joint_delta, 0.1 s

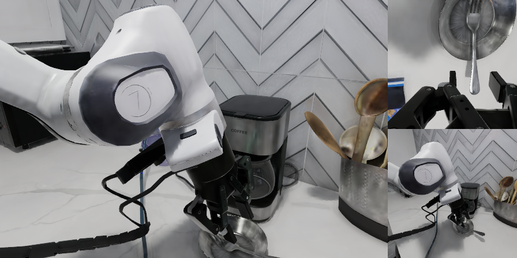R joints -12 4 -13 -121 -16 143 91, 569 -290 112, 21 -30 -93, 94 -21 28, 42. Camera 236 -417 416, 79 49 -36, 52 -85 -2

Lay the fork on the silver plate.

R503504498507496498509499
